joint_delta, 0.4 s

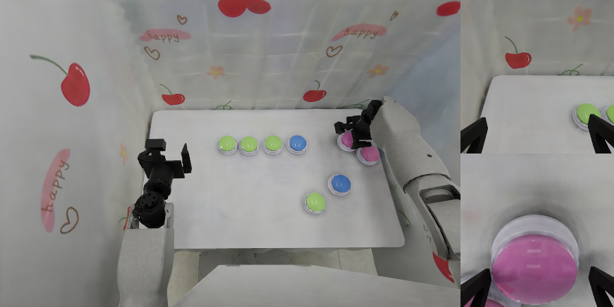R joints -25 -27 18 47 59 7 69, 601 -443 39, 0 1 -100, 100 0 0, 89. L joints -31 3 3 -125 4 27 0, 441 244 295, 92 0 -39, 1 -100 1, 89. Torso joints -130. Base. Head 0 66. Camera 160 59 901, 40 1 -92, 0 -100 -1

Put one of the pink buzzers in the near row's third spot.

R492506504476504505486499 L500500500500500500500499 B500500500
